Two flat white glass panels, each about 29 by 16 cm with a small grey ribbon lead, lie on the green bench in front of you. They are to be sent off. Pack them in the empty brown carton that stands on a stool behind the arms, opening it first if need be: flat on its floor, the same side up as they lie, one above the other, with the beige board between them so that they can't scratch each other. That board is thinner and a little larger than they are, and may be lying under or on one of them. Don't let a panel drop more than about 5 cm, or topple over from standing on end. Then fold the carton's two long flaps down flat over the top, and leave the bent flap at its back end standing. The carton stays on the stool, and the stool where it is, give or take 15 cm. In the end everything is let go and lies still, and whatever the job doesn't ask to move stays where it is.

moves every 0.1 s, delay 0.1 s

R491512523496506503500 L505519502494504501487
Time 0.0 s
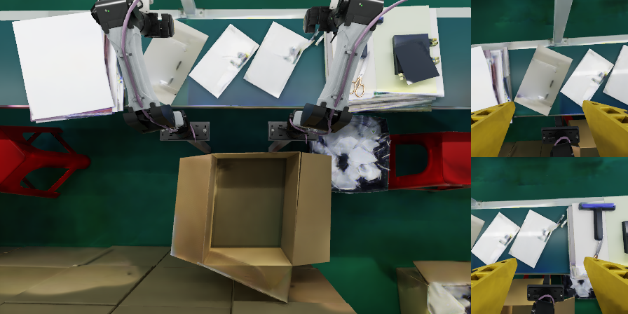C585 R566682368499588547600501499094 L431681368504589545600498496094

R482525546491512507500 L510538504488509503487
R471536564489517508500 L515554504483512505479
R468539569491522507500 L515559504482514506486
R463537561494525504500 L514557500483515507479
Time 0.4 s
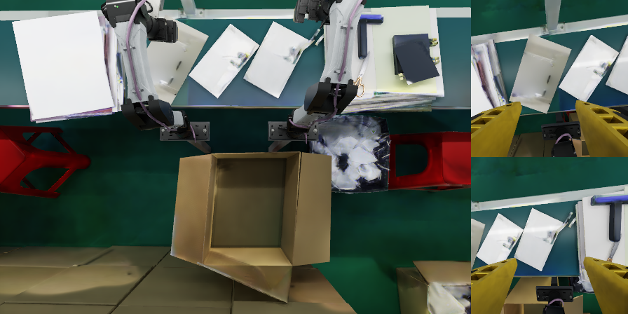C585 R558693381497594534599506492094 L435693368506595532599497488072

R460533556497526502500 L512554496484515508486
R456536551498526501500 L512553491484516508478
R454541546498525500500 L512554487483517509485
R452546539499525498500 L510554482482518509478
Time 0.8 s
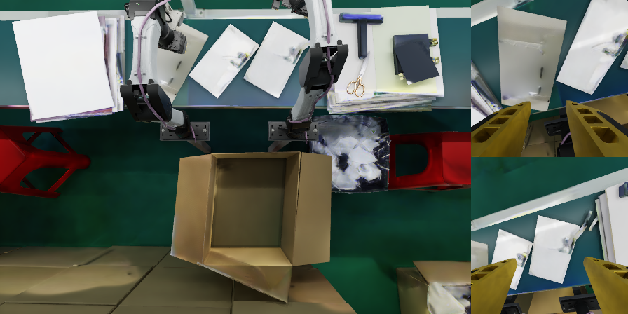C585 R543708397501597524596506472094 L441711366505599512596499472045

R451548535500524497500 L510553478482518509486
R449549528501523496500 L507550474482518509479
R448550525502523496500 L506547471483518510486
R454546518503521496500 L502539471484517509486
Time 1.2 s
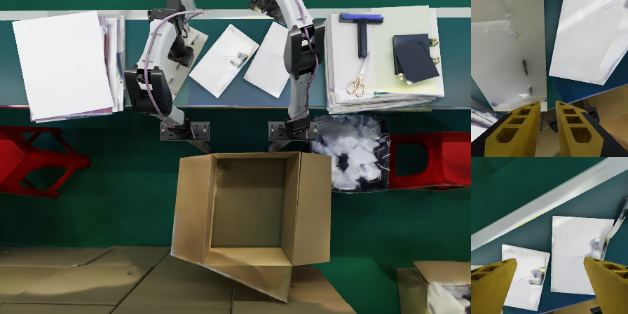C585 R525727405508598517590500455094 L445729359498600493589499455017

R459542514504519496500 L500533473486515508493
R472533509504516496500 L497526479489511506491
R481525509505513496500 L497522483492509505500
R491525508504509497500 L497526489494506504500
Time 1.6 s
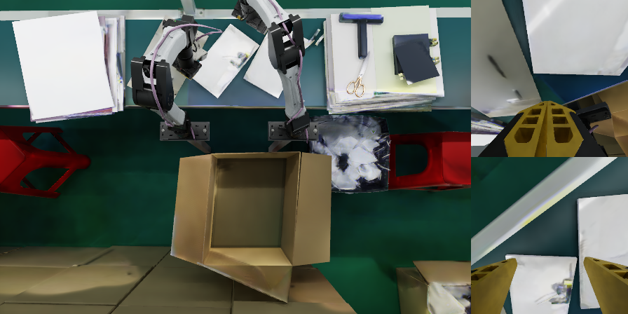C585 R511742407514598515582497443094 L447740351490598481582497443000

R497529507504506497500 L497530492496504503500
R501531505503504497500 L497531495496502503500
R502534501501503497500 L497528497498502502500
R501529502501502497500 L498521499
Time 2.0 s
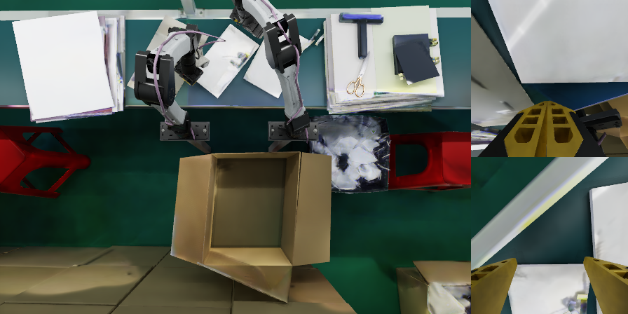C585 R509750408515597517579499439094 L447749349488597478581497441000

R501524503 L498518498
R501515502 L498511497498502502500
R501510501 L497506495497502502500
R502507499500501497500 L497506495497501502500
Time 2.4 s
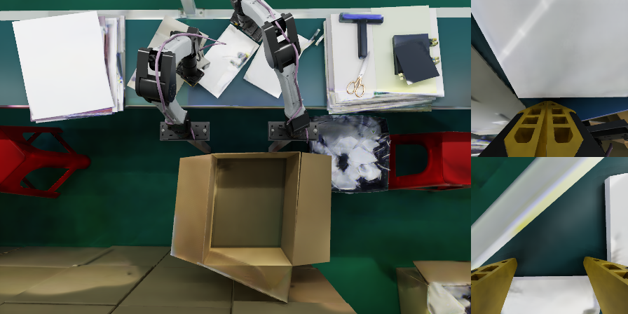C585 R509755409515597518578500438094 L447753350488597480580498440000

R503507498499500497500 L497506495497501502500
R503507497499500496500 L498506495497501502500
R503507497498500496500 L497506495497501502500
R503507497498500497500 L497506495497501501500
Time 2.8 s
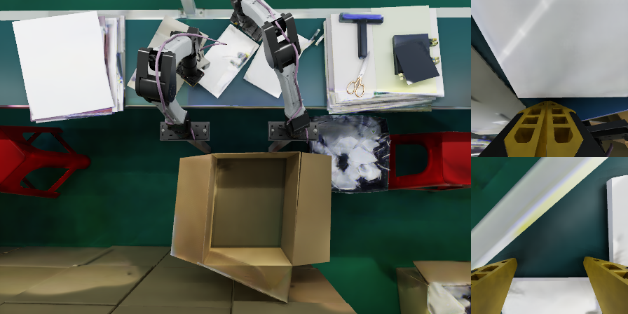C585 R509755409515597519578500438094 L447753350487597480580498440000

R502506496498500498500 L497506495497501501500
R502506497 L498506495497501501500
R502506497 L498506495497501501500
R502506498 L498506495497500501500
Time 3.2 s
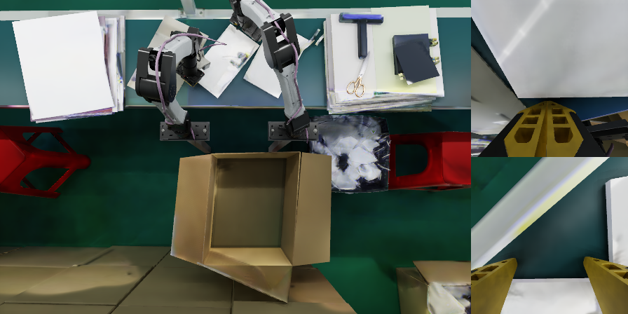C585 R509755409516597520578499438094 L447753350487597480580498440000

R501505498 L498506495497500501500
R501505498 L498506495497500501500
R501505498 L498506495497500501500
R501505498 L498506495497500501500
R501505498 L498506495497500501500
R501505498 L498506495497500501500
R501505498 L498506495497500501500
R501505498 L498506495497501501500
R498503494 L501503499497501501500
R495500490 L505500503497501501500
R492500487 L507500507497500501500
R490501483 L509500510
R487501483498497500500 L511500507500497500500
R484501482497493501500 L513500502501494499500
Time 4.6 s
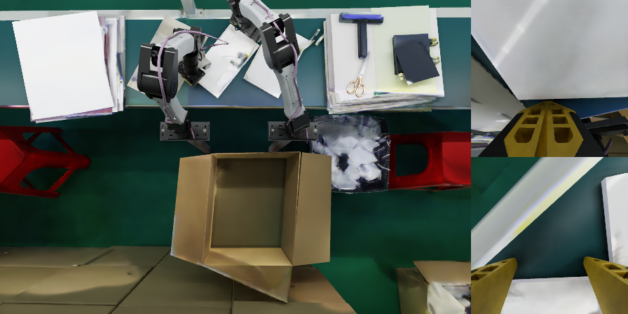C585 R509755409519596521577499436094 L447753351484596476579498438000

R480501483496489502500 L514500494501490498500
R476501483495485503500 L516500487501487497500
R471501483494481503500 L518501478500484497500
R468501483494478504500 L520501470499482496500
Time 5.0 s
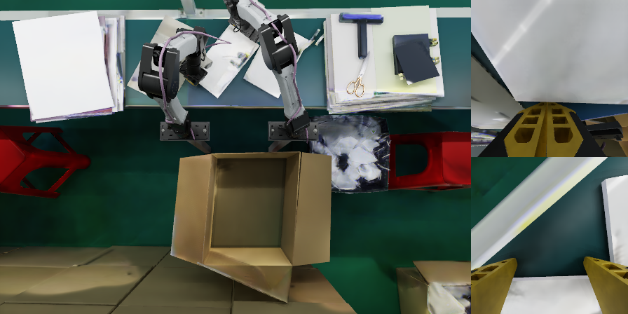C585 R507755409521595524579498439094 L449753350483596478583501444000

R467501483494477504500 L520501466497481496500
R467501483494476504500 L519500463496480496500
R466501482493476503500 L519500463495479497500
R465501480493475503500 L519500463494479497500
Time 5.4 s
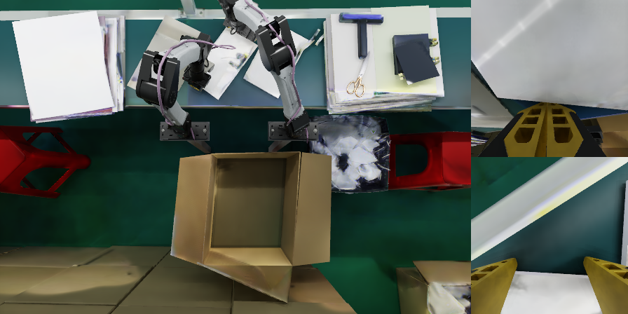C585 R502755409518595527587498451094 L454753344488597480590502456000

R464501478493475503500 L520500464494479497500
R500500500500500500500 L500500500500500500500
R500500500500500500500 L500500500500500500500
L497500504
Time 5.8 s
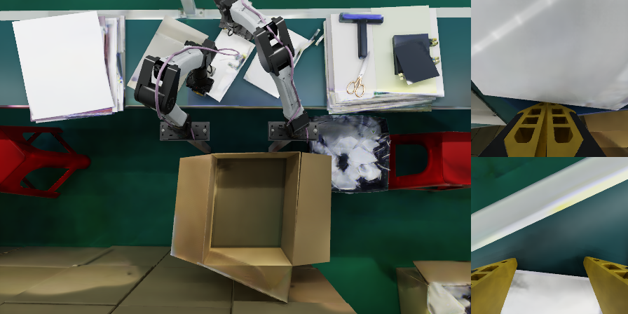C585 R498755409516594530591498459094 L457753339490597479593502463000

R498498497 L498500504
R499498498 L498500504
R499498498 L498500503
R499498498 L498500504
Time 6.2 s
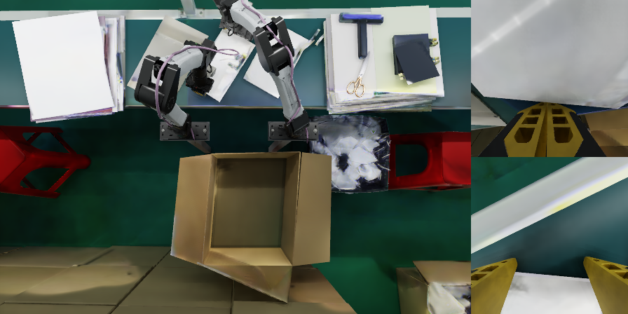C585 R499755409516594530591498458094 L457753339490597478592501462000

R499498498 L498500504
R499498498 L498500504
R499498498 L498500503
R499499498 L498500503
R499498498 L499500503
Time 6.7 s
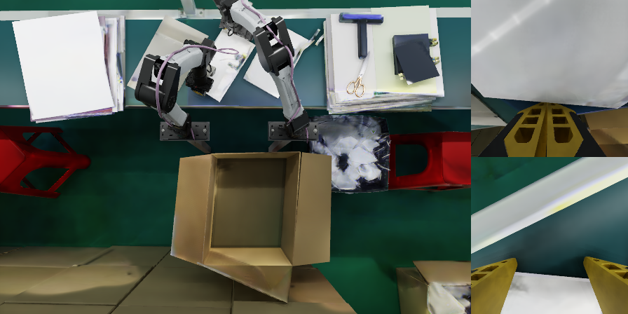C585 R499755409516594530591498458094 L457753339490597477592500462000

R499499498 L499500503
R500492499 L498492502
R501485500498501501500 L497484500
R507481500495508503500 L495480501504492501500
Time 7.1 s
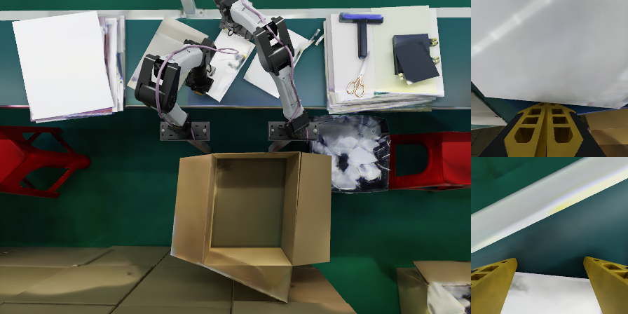C585 R499755409516594529591497459094 L457753340490597478593501462000

R510478501492515506500 L494477499506484501500
R508482502495515505500 L490479496508472503500
R508485504499512504500 L487483494508464504500
R505489502501508502500 L485487492509459504500
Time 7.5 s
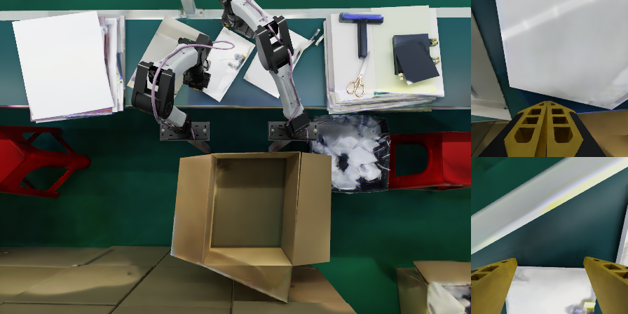C585 R500752408515597518588495453094 L455748344491599487597505478000

R501490505503505502500 L484490490509456505500
R499489508505505502500 L484491489509455505500
R498489510506504502500 L485492492510454504500
R498489510506504502500 L485492493511454504500
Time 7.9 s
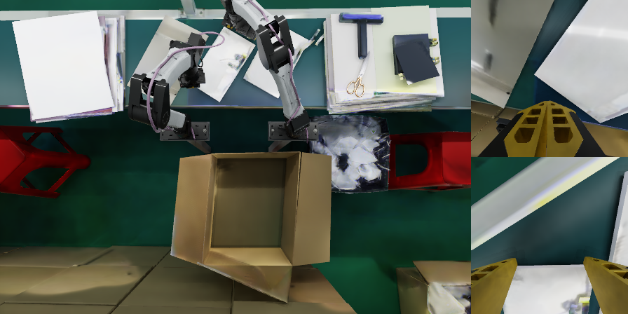C585 R501752406516598515587494450094 L450745345491599496598510520000

R498490509506502502500 L484493493512453504500
R499491508505501501500 L484493494512453505500
R500492506504501501500 L483493494512453505500
R501492505503500500500 L484494494511455504500
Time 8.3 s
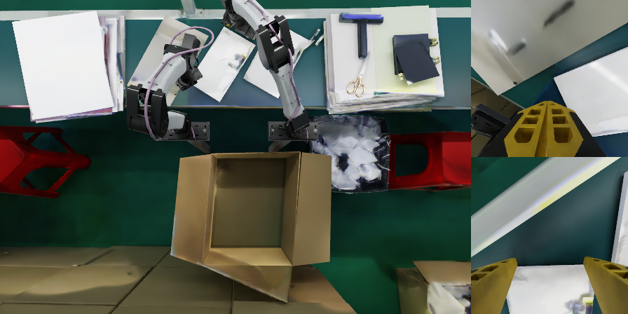C585 R501751407515598516585496448094 L445743346486599505579508561000

R501492504 L484494493511458504500
R501492503 L487495492509465504500
R501493502 L489496491507471503500
R500494502 L492498490503480502500
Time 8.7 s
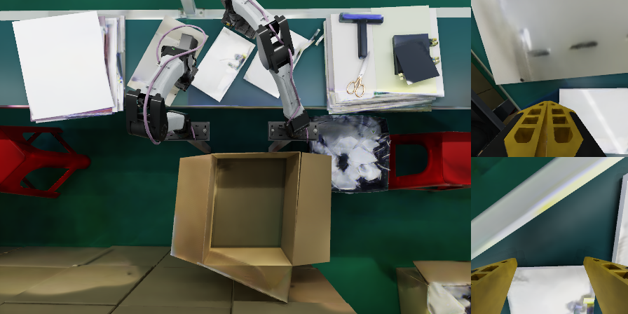C585 R501751408515597518585496448094 L441741347480597511550501586000

R500494501 L495499489501488501500
R500495501 L497500488499493501500
R500496501 L498500488498496501500
L498500488497498501500
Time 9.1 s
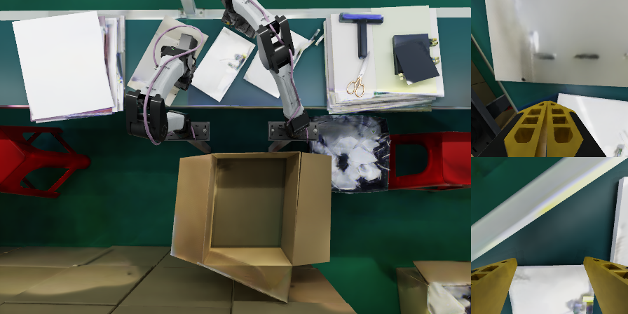C585 R501750408515597519585497448094 L440741347477597512539498592000

L498500488497499501500
L498500488497500501500
L499500490
L500500494
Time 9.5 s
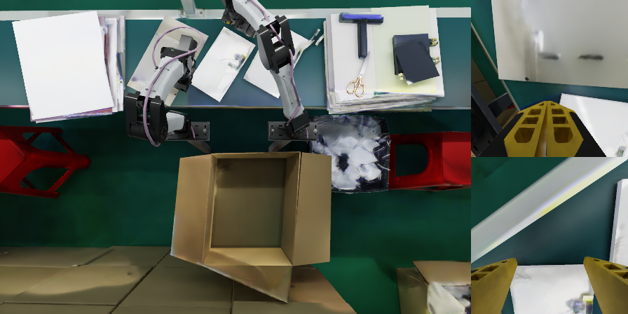C585 R501749408515597519585498448094 L440741346477597511537498593000

L500500497
hold
hold
hold
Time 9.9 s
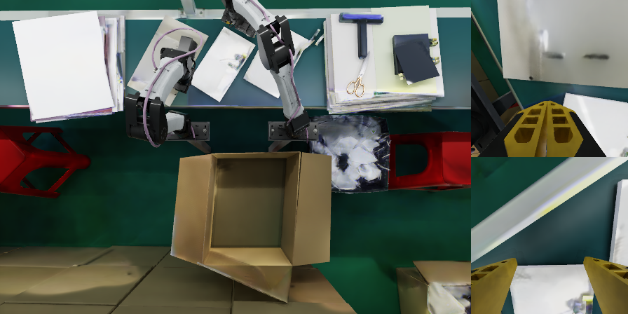C585 R501749408515597519585497448094 L439741344476597509537500593000

hold
R506509496500501500500
R511516493
R512521491500502500500
R509520493
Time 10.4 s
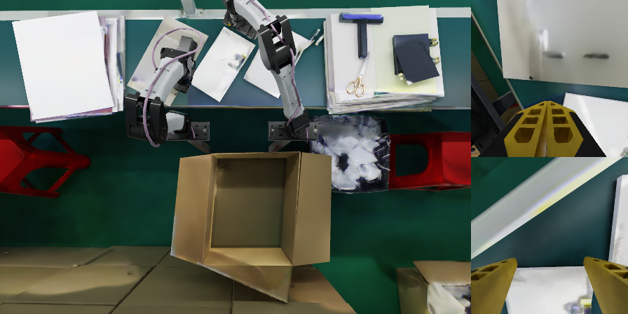C585 R503752406515597518585496447094 L439741344476597509537500593000

R499515494
R493511492
R487508486501499500500
R483508480
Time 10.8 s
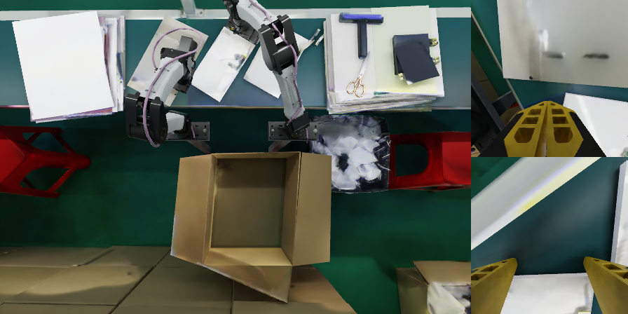C585 R505755405515597519584497447094 L439741344476597509537500593000

R476507474500496500500
R472508470499494500500
R471508469498492500500
R470509467496491500500
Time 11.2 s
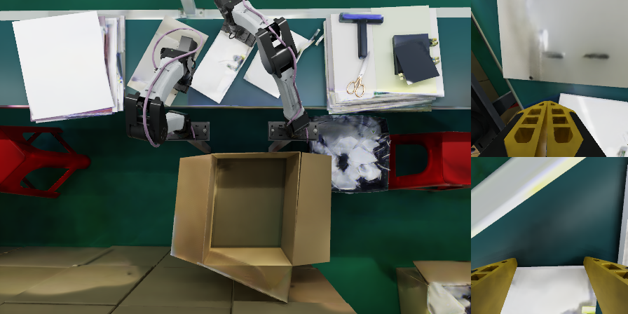C585 R499754401515596523586499449094 L439741344476597509537500593000

R471511464496491500500
R472512461495491500500
R475512461494491500500
R477513462494491500500
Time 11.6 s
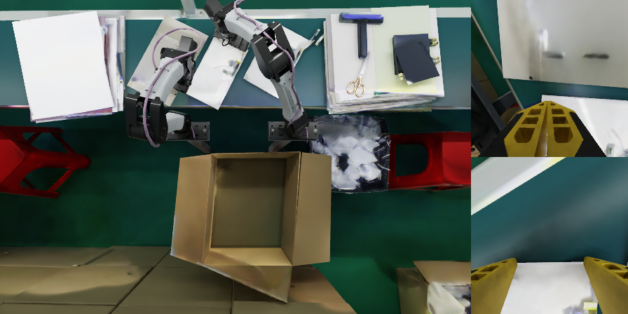C585 R491753395513596526590500456094 L439741344476597509537500593000

R485514471494494500500
R493514479494496500500
R497513484494498499500
R499514485494498499500
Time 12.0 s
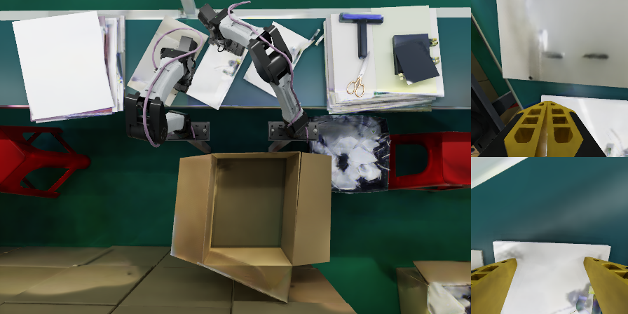C585 R487753390511596527592500461094 L440741344476597510537500593000

R501505490494498499500
R503497495494498499500
R506492496491489499489
R508489497489480500489
R512490496486470501478
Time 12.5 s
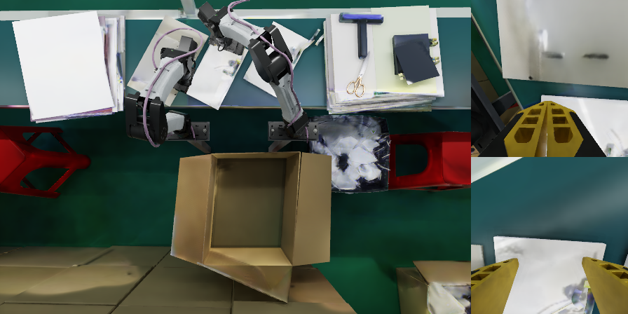C585 R487752389511597523594498466087 L440741344476597510537500593000

R514490493484463501483
R512487490484458502476
R509485488484454502484
R510488481484453500479
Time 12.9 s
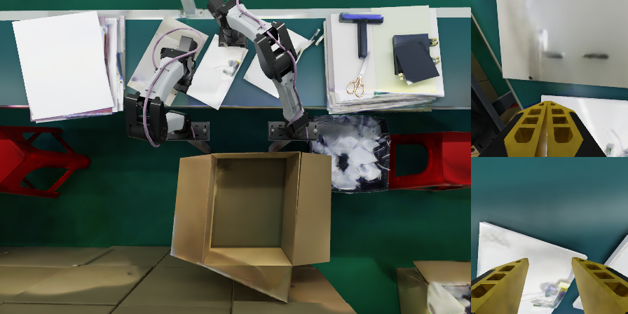C585 R493750389506599511600494498057 L440741344476597510537500593000

R512491476484452498486
R516496469484452495480
R519498466485452494487
R522499464485453493481
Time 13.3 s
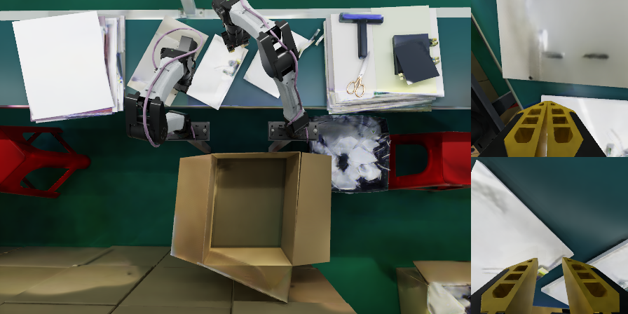C585 R497749384508600500590493543030 L440741344476597510537500593000

R524500462485453491487
R522500466486455491486
R521501468487457491492
R516500473489465493490
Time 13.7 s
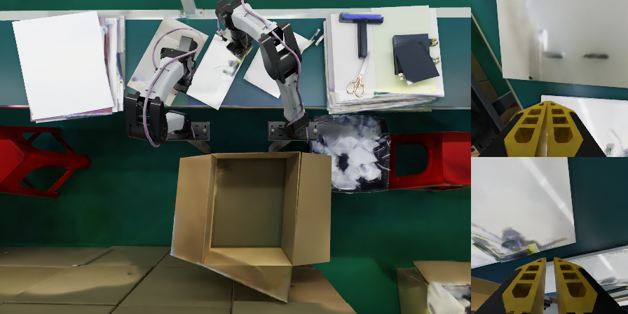C585 R504749376517598493563495577008 L440741344476597510537500593000

R514499477491472494495
R509499484494482496500
R506499488496489497500
R504499490497494498500
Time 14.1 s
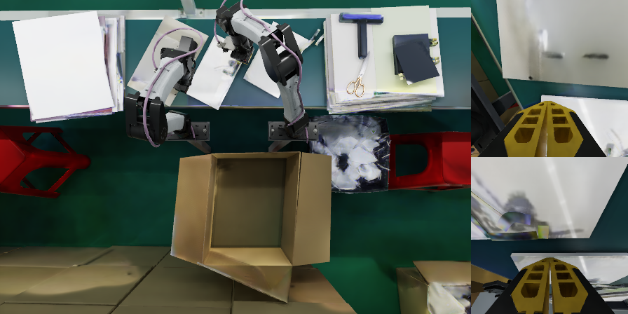C585 R507749372523597492542498591000 L440741344476597510537500593000

R503499491497496498500
R502499491497498498500
R502499491497498498500
R502499492497499498500
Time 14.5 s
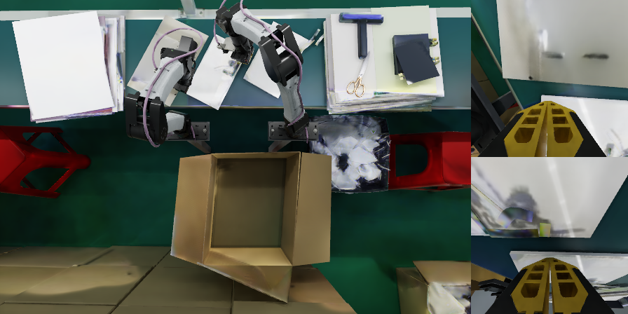C585 R508749371524597492538498592000 L440741344476597510537500593000

R502500494
R502500496
R501500498
hold
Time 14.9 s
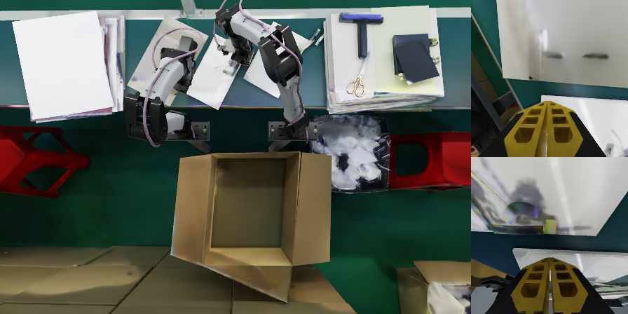C585 R508748369526596490538499593000 L440741344476597510537500593000

hold
hold
hold
R501501508500505501500 L504501512500504499500
R503501516500510501500 L508502524501509498500
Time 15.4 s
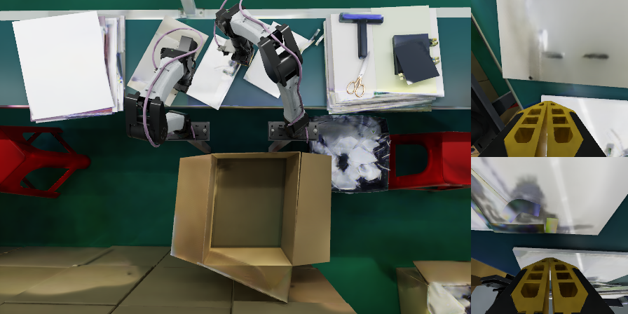C585 R509748369526596490538500593000 L440741344476597509538500593000

R504504524500510501500 L512505535502508498500
R506511528500508500500 L515506541503506497500
R507523518498505499500 L512513531503503497500
R505530508497503498500 L509518519503501497500
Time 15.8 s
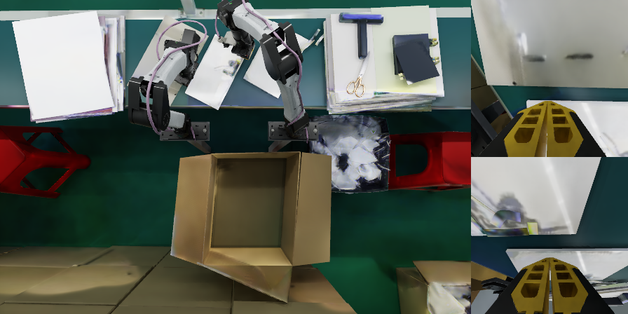C585 R509747375524597492543497590000 L442743353476597510544502590000

R502529504497502499500 L506519508503500497500
R501530504 L504522502
R498527505 L503522499
R495523507 L503521499
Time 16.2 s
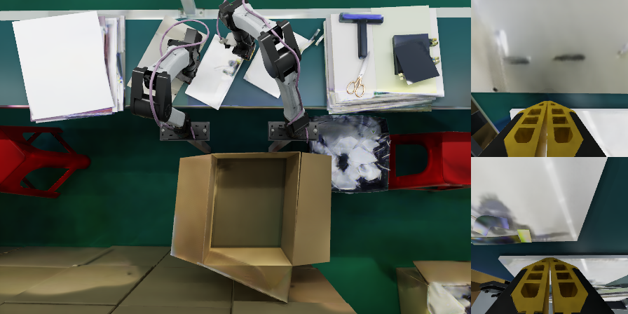C585 R510751376525596490544498590000 L443749357477597512544500590000

R493519508 L507515498
R491515510 L510511496
R492512510500500500500 L512507491
R492512507500499500500 L511505487
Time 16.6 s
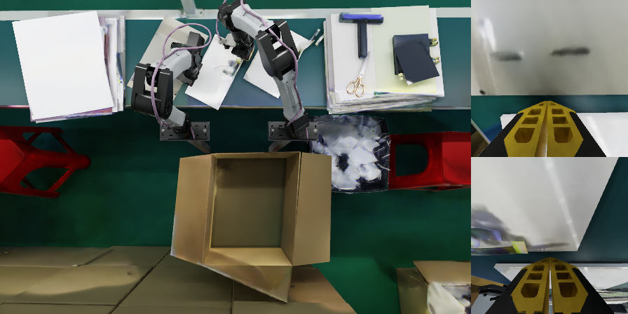C585 R508753377525596489544499590000 L444752357477596513546499589000

R494512503499496499500 L509504481499497498500
R495513501498494499500 L508504477498496498500
R495513502498492499500 L508504473497496497500
R496513503498490499500 L508505470496496497500
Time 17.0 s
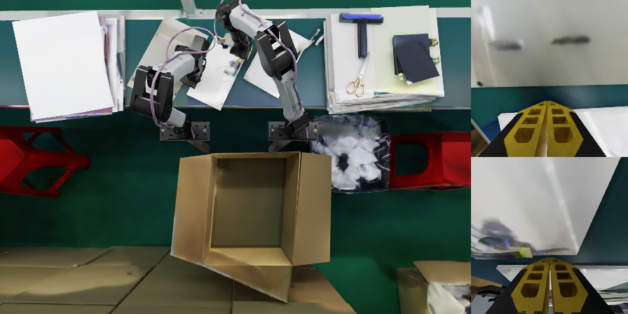C585 R507753378524597491541499591000 L447752354476596516546497589000

R497513503499489499500 L508505466496496497500
R497513503499488499500 L509506464495495497500
R497513503499488499500 L509506464494495498500
R497513502499487499500 L509506464494494498500
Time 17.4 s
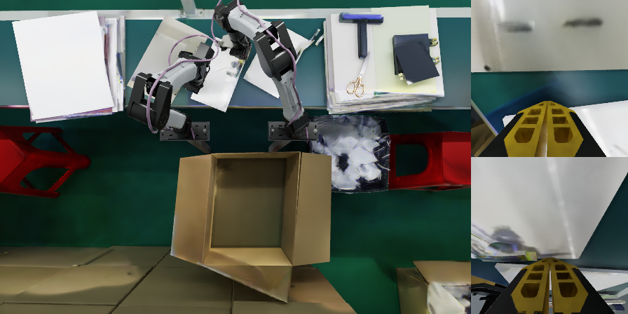C585 R506753378525596492532499595000 L450752349477596517545495589000

R497512502500487499500 L508506464494494498500
R497511502500487500500 L508505464494494498500
R497511503500488500500 L508505465494494498500
R496511503500488501500 L509506465494494498500
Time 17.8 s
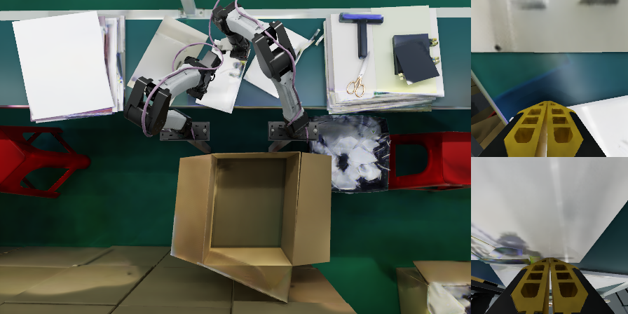C585 R506753377528596495520499598000 L453752343476595518544495590000

R495511503500489501500 L508506467494494497500
R494511503500490502500 L507507468493493497500
R493511503501492502500 L506507471493493497500
R493511503501493503500 L505507473492494497500
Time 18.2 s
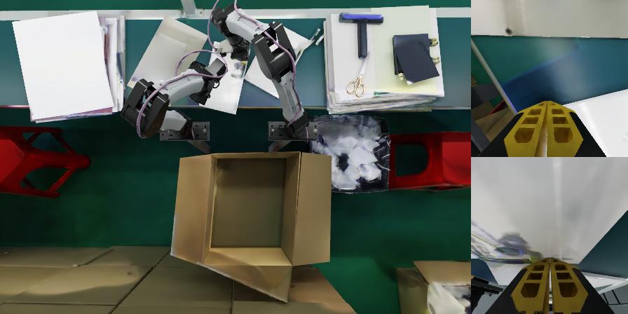C585 R506753377529596497510500600000 L456752338474595519543494590000

R493511503501495503500 L504508477492495496500
R493511504500497503500 L502508480492496496500
R493511504500498503500 L502508482492497496500
R493511504 L502508482492498496500
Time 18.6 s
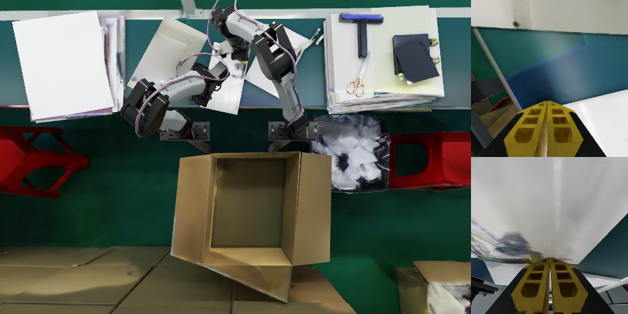C585 R506753377529596499506500600000 L457752336474595518540494591000

R493511503 L502507482492498496500
R494510502 L502507482492498496500
R494510502 L503507484492499496500
R494510502 L504505488494499496500
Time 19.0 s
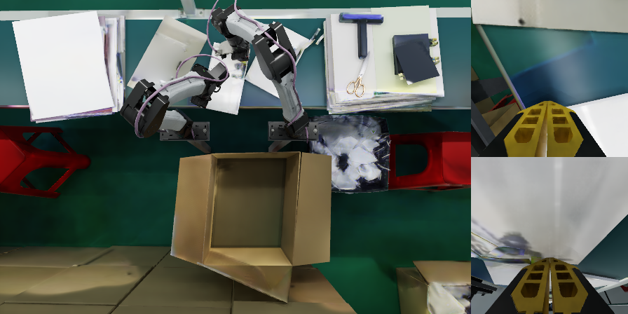C585 R506753377529596499504500600000 L456752334473595516539495592000

R494510502 L505504490495499496500
R494510502 L505504491495499496500
R494510502 L505504493495500496500
R494510502 L505504493496500496500
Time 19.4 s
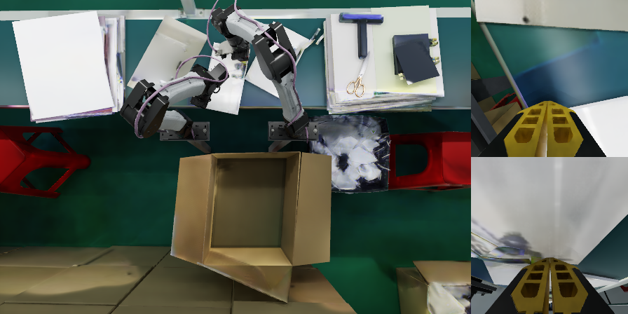C585 R506753377529596499504500600000 L456752334473595515538496592000

R494510502 L505504493496500496500
R494510502 L505503493496500496500
R495510502 L505503494496500497500
R495510502 L505503494496500497500
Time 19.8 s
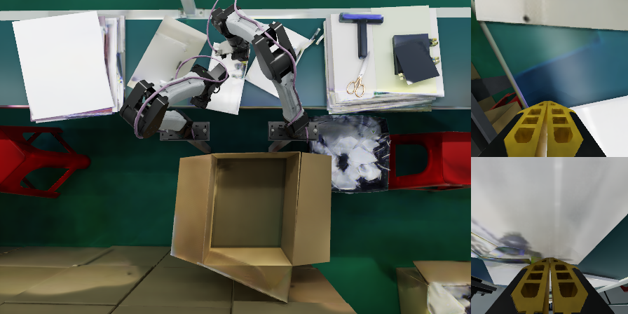C585 R506753377529596499504500600000 L456752333474595515538496592000

R495510502 L505503494496500497500
R495510502 L505503494496500497500
R494510502 L505503494496500497500
R495510502 L505503494496500497500
R494510502 L505503494496500497500
R496496502 L501494496496500497500
R497483502 L497484497496500497500
R502471495502506506514 L496476511496508497514
R508460488503512509507 L495468530498516498509
R522452472506523515509 L497466559500531499525
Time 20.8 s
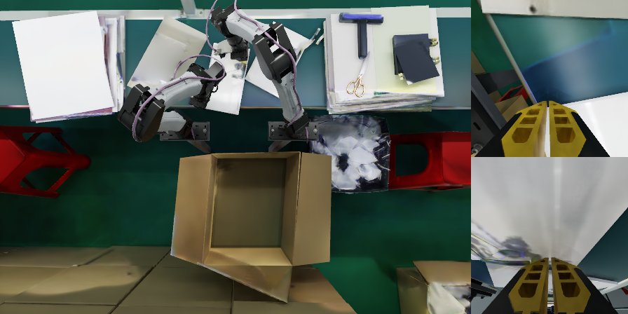C585 R505753377525597499505500600006 L457750332481598508539500592007

R530446460510533521500 L498467576501544500517
R535449456511540524512 L503473585501553502528
R530454458512543526509 L509476587503557502519
R514468462511536519511 L523482585506555503525
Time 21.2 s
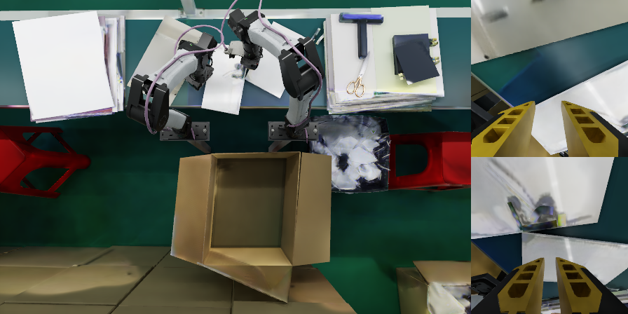C585 R514740363506600503533496594017 L459742351492599508568499573040

R504481462508528512507 L532486581509551503515
R491494466505518501508 L541491578511546504522
R484502467503510494505 L545493576512542505515
R481507467506503486507 L547494574513539505520
